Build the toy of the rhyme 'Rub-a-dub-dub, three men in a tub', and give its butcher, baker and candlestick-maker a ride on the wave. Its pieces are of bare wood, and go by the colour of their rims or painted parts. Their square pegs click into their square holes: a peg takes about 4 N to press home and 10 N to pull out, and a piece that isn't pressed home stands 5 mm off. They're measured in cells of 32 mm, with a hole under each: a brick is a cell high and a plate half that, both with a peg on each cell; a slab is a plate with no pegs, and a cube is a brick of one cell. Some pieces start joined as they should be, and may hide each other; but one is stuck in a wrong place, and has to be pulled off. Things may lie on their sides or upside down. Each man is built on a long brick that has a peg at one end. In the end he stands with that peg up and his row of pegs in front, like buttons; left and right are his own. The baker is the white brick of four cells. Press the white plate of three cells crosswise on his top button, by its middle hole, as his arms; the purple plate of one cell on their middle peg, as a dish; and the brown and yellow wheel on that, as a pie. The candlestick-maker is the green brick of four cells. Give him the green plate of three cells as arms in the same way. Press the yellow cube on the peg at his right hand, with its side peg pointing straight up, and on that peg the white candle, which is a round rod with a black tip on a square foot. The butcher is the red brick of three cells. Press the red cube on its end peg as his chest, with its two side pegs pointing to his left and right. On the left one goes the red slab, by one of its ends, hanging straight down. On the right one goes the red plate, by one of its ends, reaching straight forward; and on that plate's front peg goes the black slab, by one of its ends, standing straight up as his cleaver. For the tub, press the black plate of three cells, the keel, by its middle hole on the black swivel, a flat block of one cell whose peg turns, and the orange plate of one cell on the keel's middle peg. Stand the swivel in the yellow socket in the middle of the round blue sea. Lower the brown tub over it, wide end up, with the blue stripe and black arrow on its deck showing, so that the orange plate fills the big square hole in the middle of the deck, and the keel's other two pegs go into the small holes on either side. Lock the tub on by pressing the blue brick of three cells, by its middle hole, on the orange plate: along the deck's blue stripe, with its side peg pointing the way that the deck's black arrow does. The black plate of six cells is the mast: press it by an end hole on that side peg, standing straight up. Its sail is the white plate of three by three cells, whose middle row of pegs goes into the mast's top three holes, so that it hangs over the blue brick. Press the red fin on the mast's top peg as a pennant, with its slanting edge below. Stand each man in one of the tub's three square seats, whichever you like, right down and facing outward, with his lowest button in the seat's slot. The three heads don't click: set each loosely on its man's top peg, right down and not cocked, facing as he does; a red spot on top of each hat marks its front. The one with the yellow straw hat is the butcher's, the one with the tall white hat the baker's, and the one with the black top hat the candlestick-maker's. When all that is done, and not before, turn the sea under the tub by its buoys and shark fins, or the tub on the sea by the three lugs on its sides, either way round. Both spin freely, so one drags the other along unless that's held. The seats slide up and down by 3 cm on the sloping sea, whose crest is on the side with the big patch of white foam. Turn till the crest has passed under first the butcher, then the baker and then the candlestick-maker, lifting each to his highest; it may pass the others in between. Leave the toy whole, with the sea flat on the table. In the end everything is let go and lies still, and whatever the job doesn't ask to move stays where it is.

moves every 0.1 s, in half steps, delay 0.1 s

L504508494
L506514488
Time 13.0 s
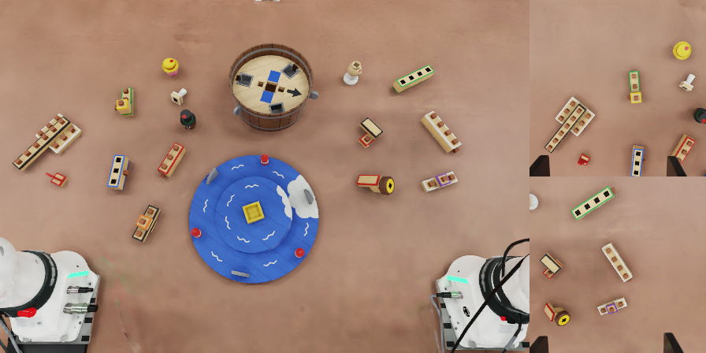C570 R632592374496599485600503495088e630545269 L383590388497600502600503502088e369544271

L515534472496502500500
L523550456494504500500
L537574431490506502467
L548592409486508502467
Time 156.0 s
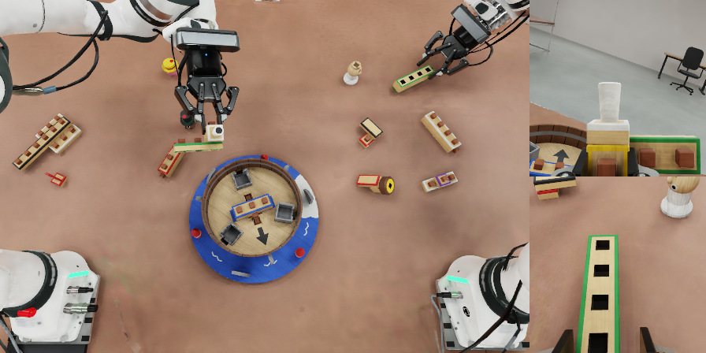C570 R623707409437571467454500589055e649603327 L471646327514515402406470482031e393580319

R486506482
R490500484
R492496486
R494494486
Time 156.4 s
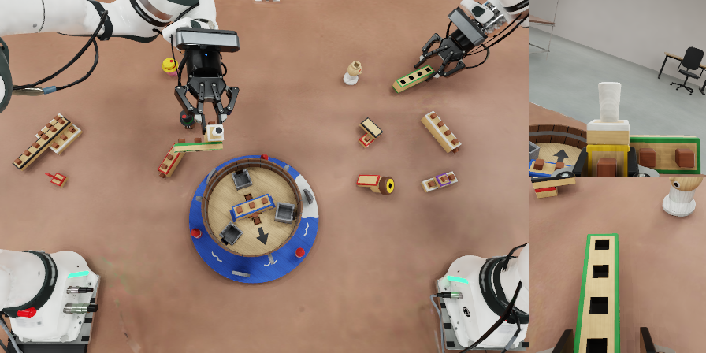C570 R622709409437571467454500589055e649603327 L471646327514515402406470482031e393580319

R494494486
R494494486
R494494486
R496494488
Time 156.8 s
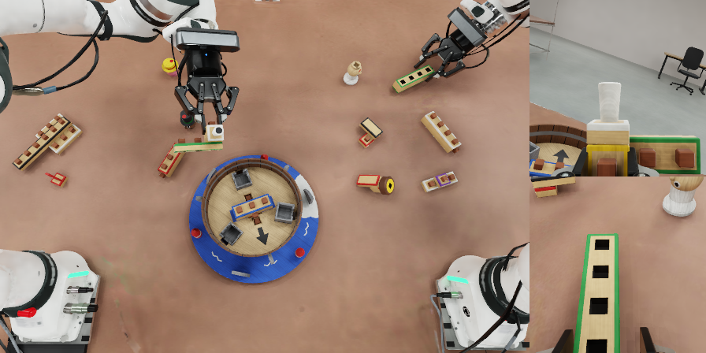C570 R622709409437571468454500589055e649602327 L471646327514515402406470482031e393580319

R498496490
R500500494
hold
hold
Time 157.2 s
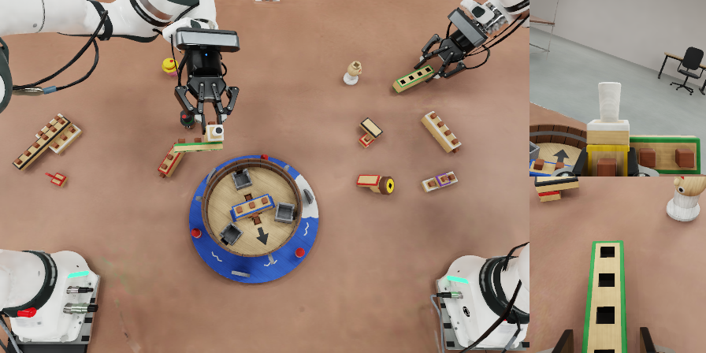C570 R622708407438571467454501589055e648600326 L471646327514515402406470482031e393580319

R500502504
R498502504
R498502504
R498502504
R500502504
R500502504
R500502504
R500502504
R500502504502500500460
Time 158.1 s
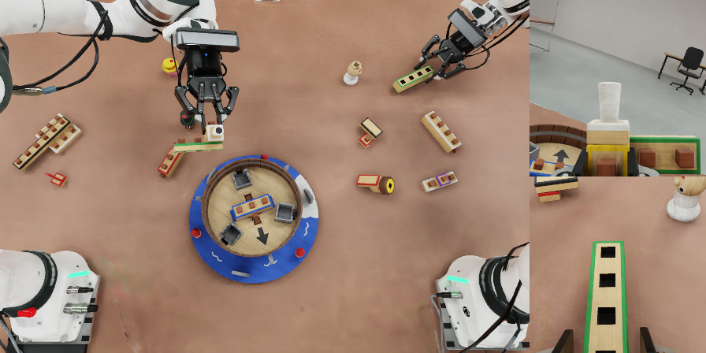C570 R621708407437571467454500589055e648599326 L471646327514515402406470482031e393580319

R500502504502500500460
R500500502500500502460
R500500500500500502461
R500500500500500502468
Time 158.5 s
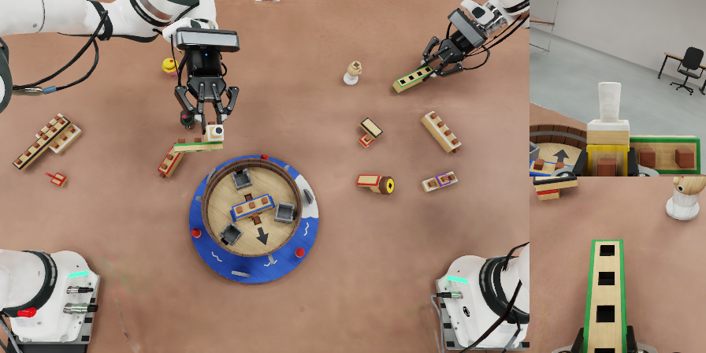C570 R622708407437571468454500589032e648599326 L471646327514515402406470482031e393580319

R500500500500500502468
R500500500500500502468
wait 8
R502490500
R500482500
R500456500
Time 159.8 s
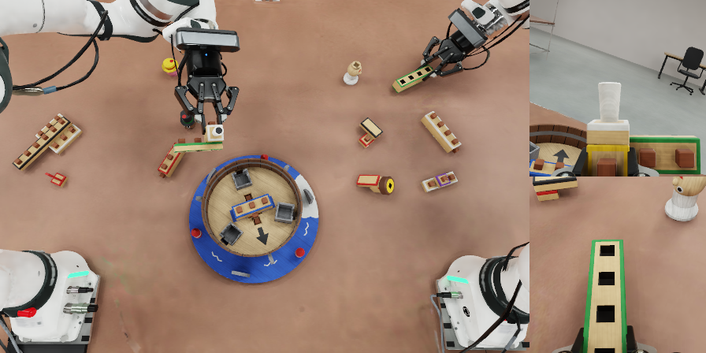C570 R622708407437571468455499589032e648599326 L471646327514515402406470482031e393580319

R498432498
R482414484502498498490
R465402473504496496490
R433396443510494492490
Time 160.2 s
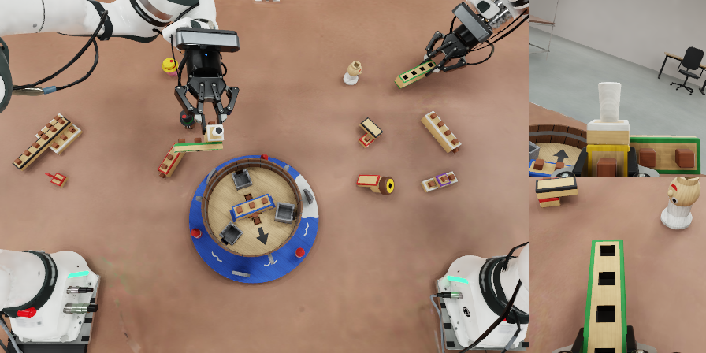C570 R621702409437571469454498589032e648596325 L471646327514515402406470482031e393580319

R408396418514490488490
R388400394522486484490 L494492496
R377402379528482481490 L488486492
R375404369534480479490 L472466483496498502490
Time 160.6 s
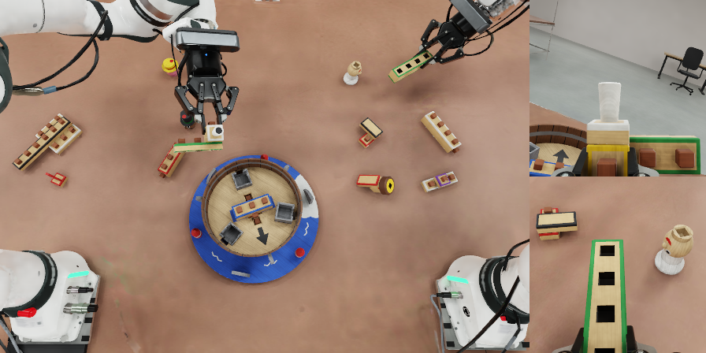C570 R609689404440574471449492586032e642581318 L471645327514515402406470482031e393580319

R381406362536480479490 L457448471494496502490
R389408362540480479490 L435422453488490506490
R395412364544480481490 L419402438482486508490
R399416370548478481490 L417392432480482508490
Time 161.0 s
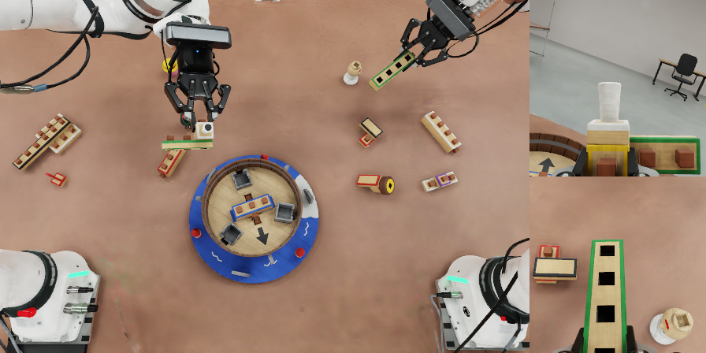C570 R588675391448583478438482577032e632560301 L465639325513511401407468484031e390576317

R401418372550478483490 L419392430478480510490
R403418374552476485490 L443404445480482510490
R403418378554476487490 L467416461482482508490
R408418382554476489490 L506440492482484508490
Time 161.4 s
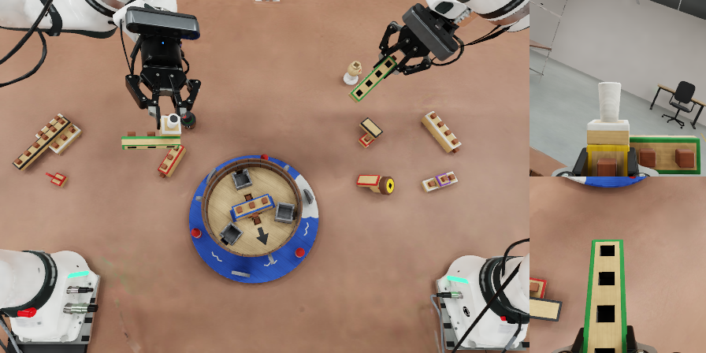C570 R568663376454589492428469562032e624548279 L454624319519501402409463482031e383565310

R410420384556476489490 L534458517480484508490
R412420388556476491490 L569478549474482509490
R414420390556476493490 L594488576468482509490
R414418394556476497490 L618500600464482511490
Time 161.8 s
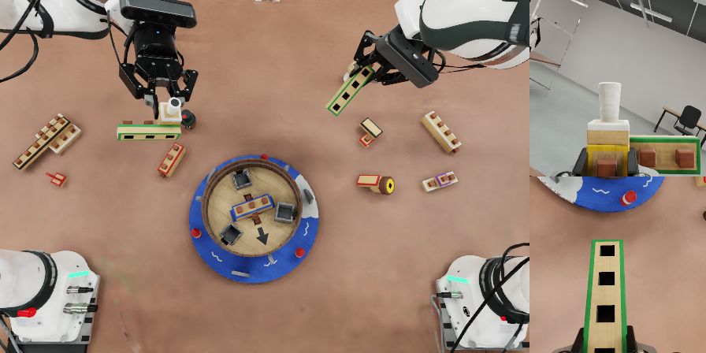C570 R549651362457590508420458542032e620544257 L458616322526493404412456479031e381565310

R416418396556478499490 L636510615462482511490
R416418400554478501490 L644516613464484509490
R416416402552478503490e544514391 L644516609468486509490
R414416404550480505490e548514409 L630512591476490506490
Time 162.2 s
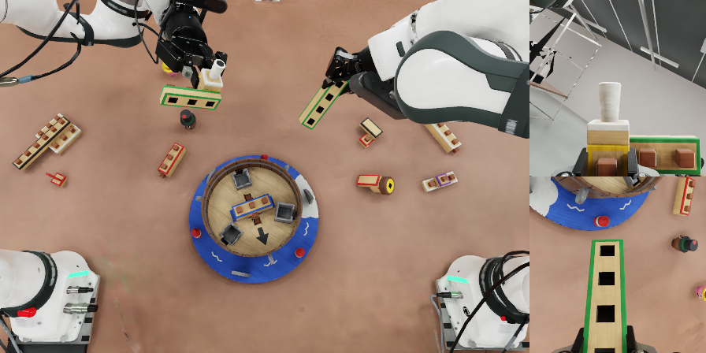C570 R530639348454585524416449519032e621544240 L475615336536478409417447480031e386577320

R412414406548482507490 L618508580482490504490
R414416410544484507490 L597502558488492502490
R414416412540486507490 L585500542492492502490
R422420422536490505490 L566496513496494502490
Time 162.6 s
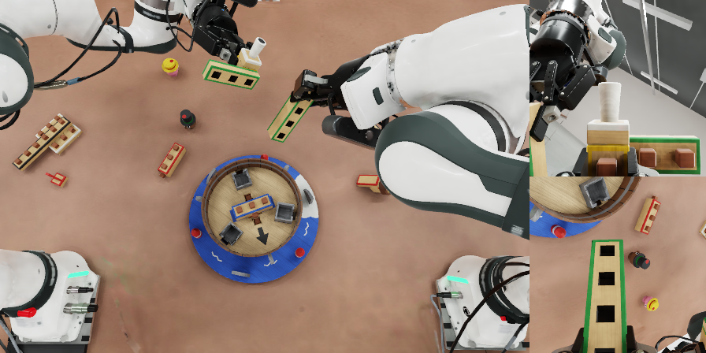C570 R512627334446577534417444496032e624545231 L490617346540470413419443483031e392591326

R429422429532494505490 L554494489
R443430445526496505490e505514458 L543492471
R457436463520500506490e503512464 L539490461
R478450482516502504490 L533492461498494502490
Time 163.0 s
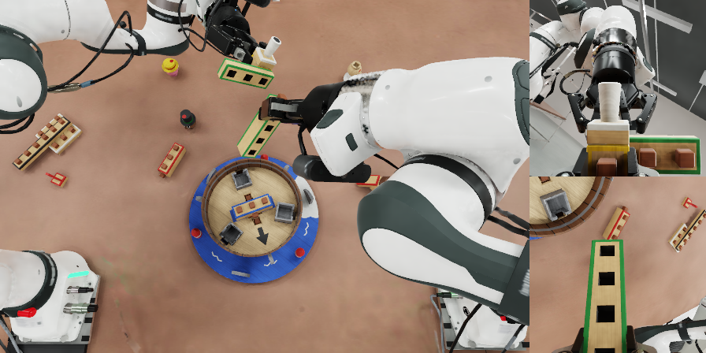C570 R498619321441571539420443483032e624547226 L496616345539469413419443484031e394594327

R488460492512504504490 L527492463498492502490
R500470500512506502490 L521494472500492502490
R508476506510506502490 L516496482500490502490
R514480510510508502490 L514498488500490500490
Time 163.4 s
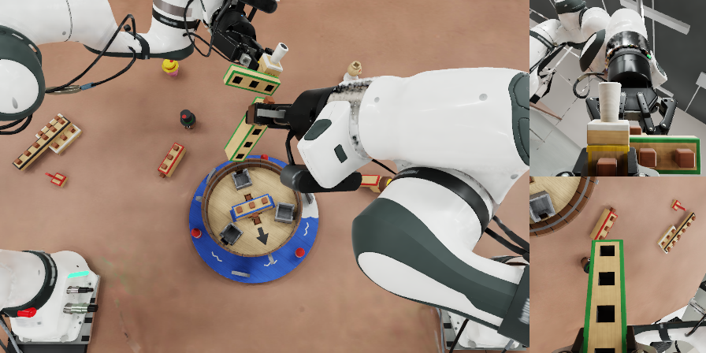C570 R494615318440569540421442480032e624547226 L498615341538469413419443485031e395593326

R516482510508508502490 L514498490500490500490
R516482510508508502490 L514500492502490500490
R516482510508506502490 L514500492502490500490
R516484506508506502490 L510500492502492500490
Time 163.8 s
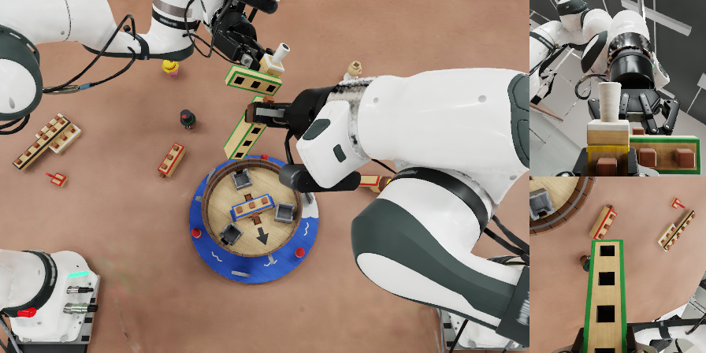C570 R494614319440568541421442480032e624547225 L499615341539469414420443484031e395592325

R516490504506504500490 L504502490
R516498500 L500504492
R512502500 L498506496
R508504500 L498506500
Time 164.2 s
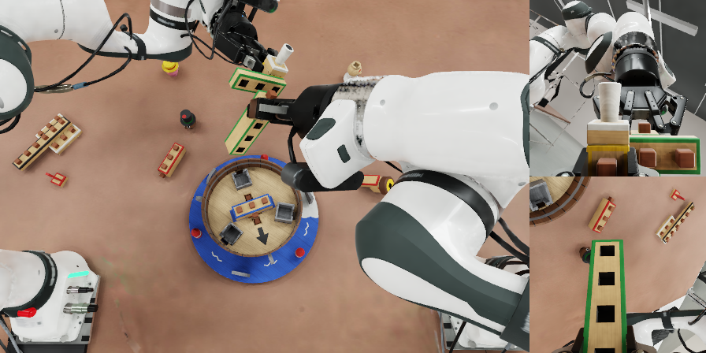C570 R495612319440567544421442480032e624548223 L500614339542470414420443481031e394589324

R502504500 L498504502
hold
hold
R496500500
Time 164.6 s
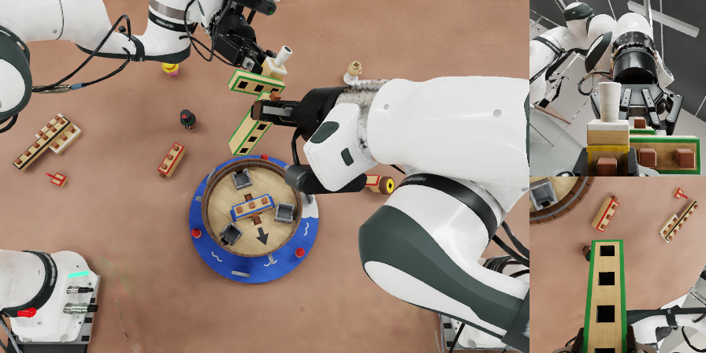C570 R496613319441567545420443480032e625548222 L500615339542469415421442481031e394588324

R496500500
R496500500
R496500500
R496500500
R496500500
R496500500
L504498496
R498500500 L508498490498502496490
L508498490
L508498490
L506502490
L506504492
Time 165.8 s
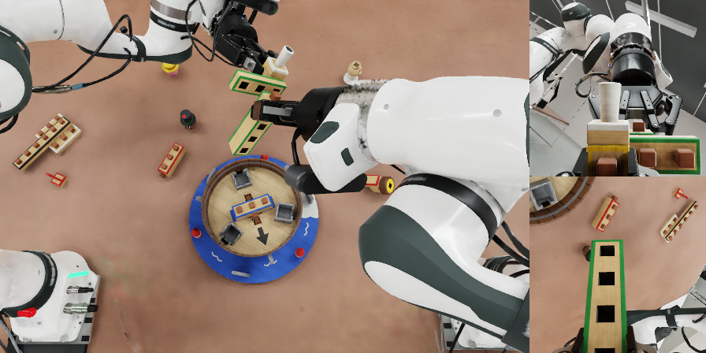C570 R496613319441567545420443480032e625548222 L500614338542469415420443482031e394588324

L504504492
L504504494
L504504494
L504504494
L504504492
L504504492
L502504494
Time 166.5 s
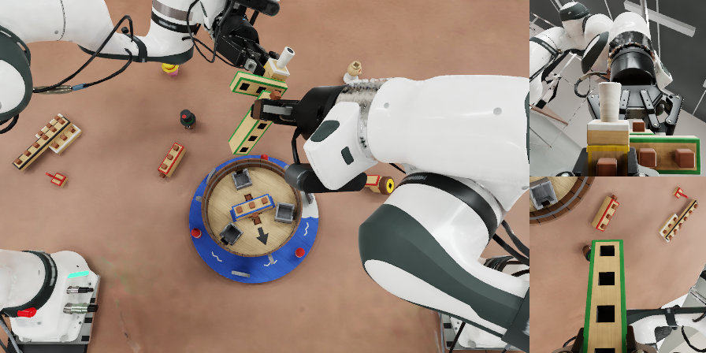C570 R496613320441567545420443481032e625548222 L501614337541468414419444482031e395588324

L502504496
L502502496
L502502496
L502502496
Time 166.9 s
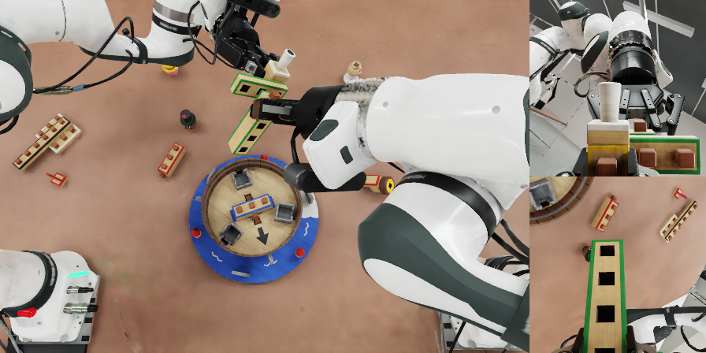C570 R496613320441567545421442481032e624548223 L501614337541468415419444483031e395588323

L502500496
L502500496
L504498496
L504498496
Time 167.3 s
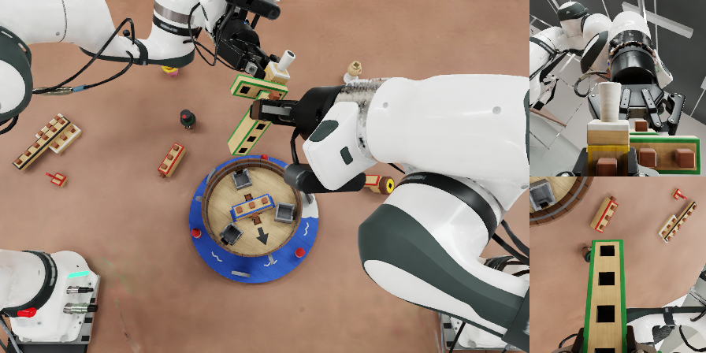C570 R496613319440567544421442480032e625548223 L501614336541467415419444483031e395588323

L504498494
L504498492
L504498492
L502498494
L502498494
L502498496
hold
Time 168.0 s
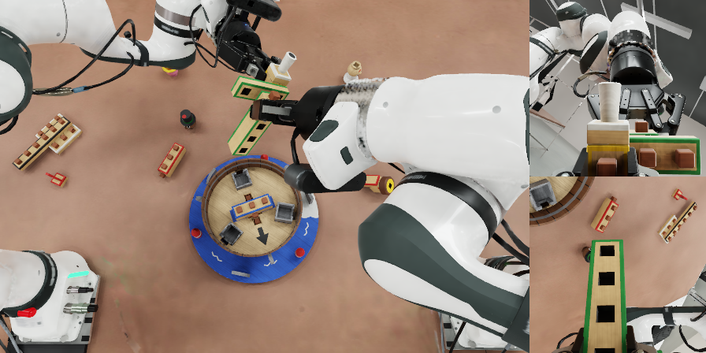C570 R496613319441567544421443480032e625548223 L502614335540467415419444483031e395588323

hold
hold
hold
hold
hold
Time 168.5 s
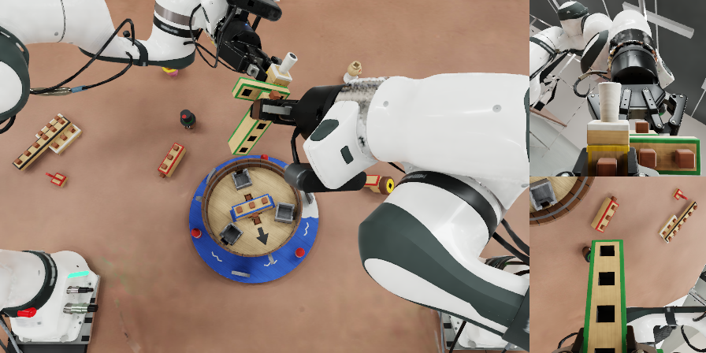C570 R496613319441567544421443480032e625548223 L502614335541468415419444483031e395587323

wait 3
R500500502 L502500496
R500500506 L502500492
R502500510502502500490 L504500486
R502500516 L506498482500500502490
R502500518 L508498478
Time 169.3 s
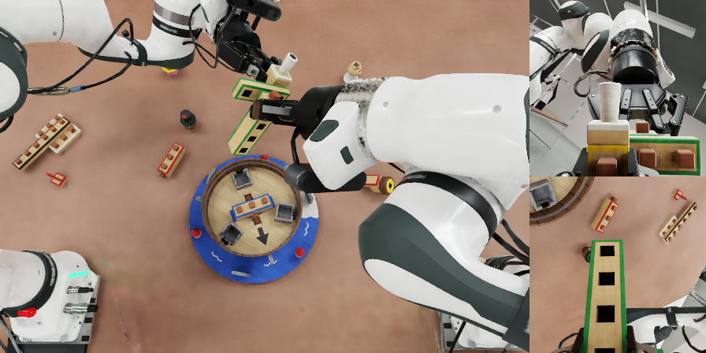C570 R496613319441567544421443480032e625548223 L502614334541468415420443482031e395586323

R502500522 L508498476
R502500522 L508498478
R502500522 L506498482
R502498522 L506498482
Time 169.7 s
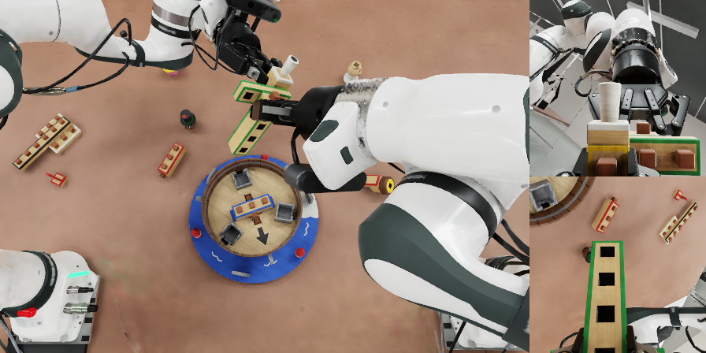C570 R496613319441567544420443480032e625548223 L502614333543469415420443481031e394585322

R502498522 L506498482
R502498522 L506498482
R502498522 L506498482
R502498522 L506498482
R502498522 L506498482
R502498522 L506498482
R502498522 L506498482
R502498522 L506498482
R502498522 L506498482
R502498522 L506498482
R502498518 L504498486
R500500512 L502498490
R500500508500500500490 L502498494500500500490
R500500502 L500498498
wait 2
L500498498500500500524
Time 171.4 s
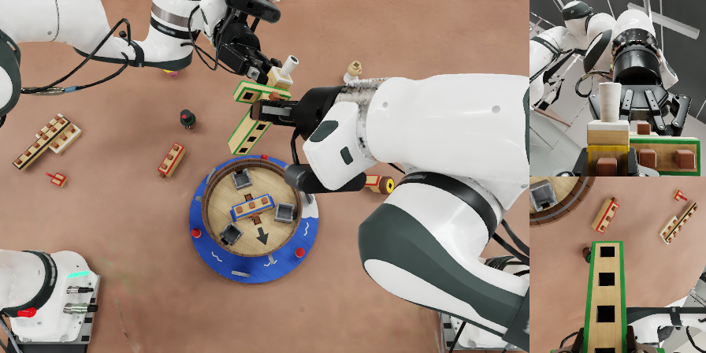C570 R496613319441567544420443480032e625548223 L502614333543469415420442481031e394584322

L500498498500500500524
L500498498500500500524
L500500498500500500517
hold
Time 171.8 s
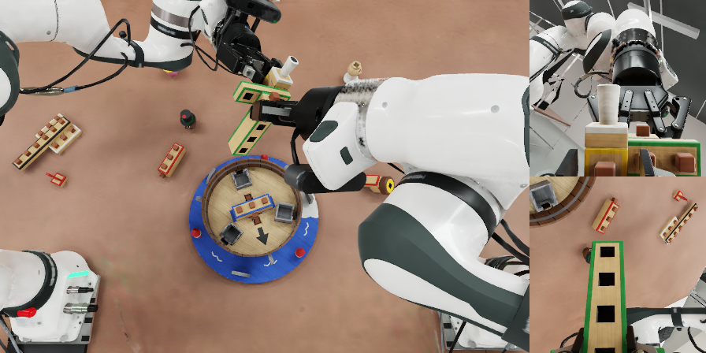C570 R496613319441567544420443480032e625548223 L502614333543469415420442481053e394584321

R500496502 L498504504
R500496502 L498504506
L498502506
L498502506
L498502506
L498502506
L498502504
hold
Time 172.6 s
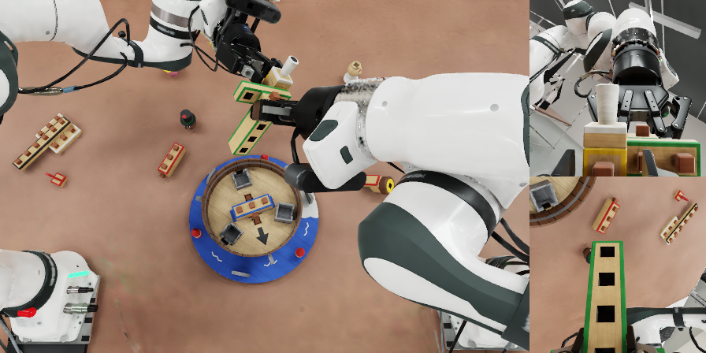C570 R496613319441568544420443480032e625548223 L502614333543469415421442481055e394583321

hold
L496502506
L494504512
L490508520
L487510526
L485512532
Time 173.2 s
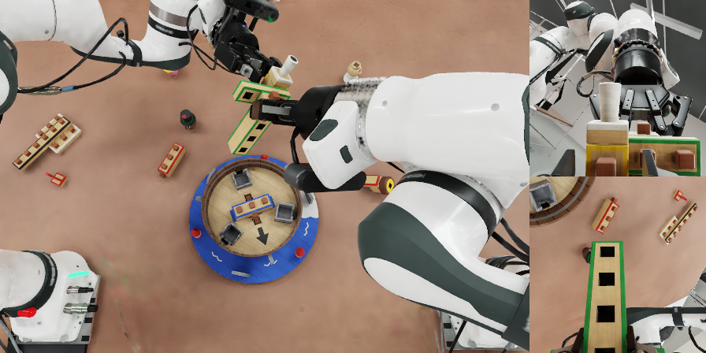C570 R496613319441567544420443480032e625548223 L502614334544469416421442480055e393584322

L485512532
L485510528500506498500
L484510524500508498500
L486510520500508500500
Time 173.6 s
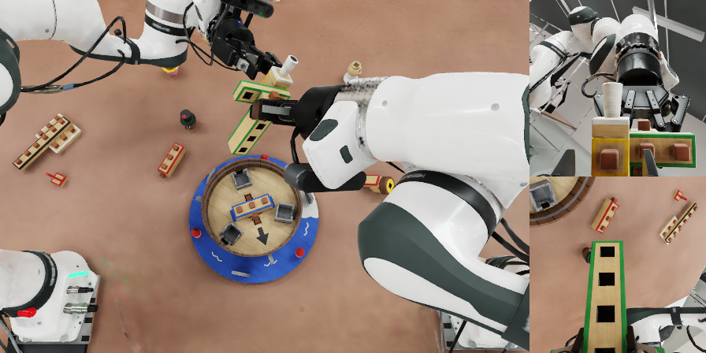C570 R496613319441567544420443480032e625548223 L500616338546469417421443478055e393585323

L486512520500508500500
L484512518500508502500
L484510516500508502500
L486508510500510502500
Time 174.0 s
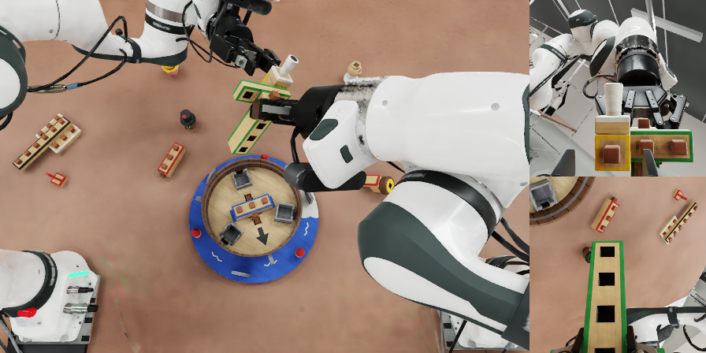C570 R496613320441567544420443480032e624548223 L499616341546468417420444478055e393588324

L488508506500510504500
L490506502500510504500
L492508500500510504500
L492506500500510504500
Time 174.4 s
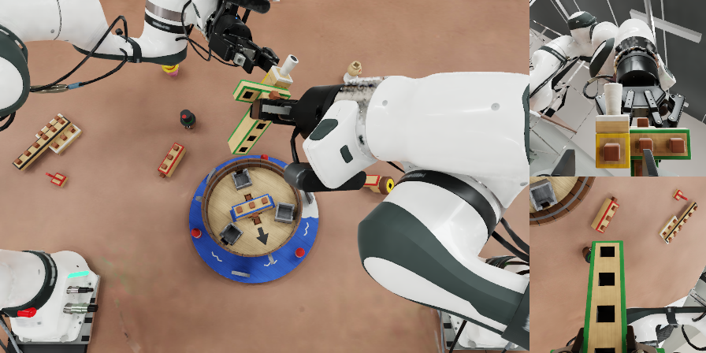C570 R496613320441567544420443480032e624548223 L499617342546468417420444478055e393589325

L492506500500510504500
L494508500500508504500
L496508498502506504500
L500504496
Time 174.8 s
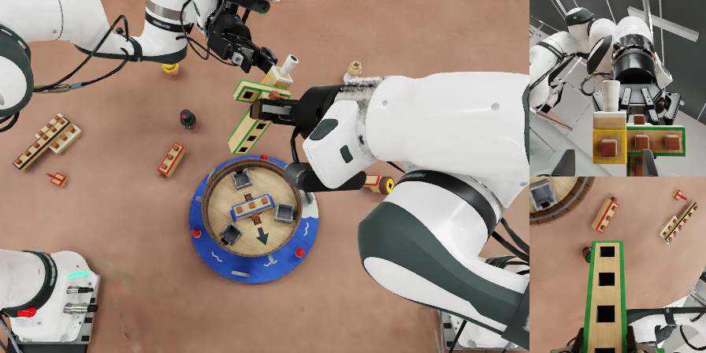C570 R496613320441567544420443480032e624548223 L498617342544468416420443480055e393590325

L502500496
L502498496
L502498496
hold
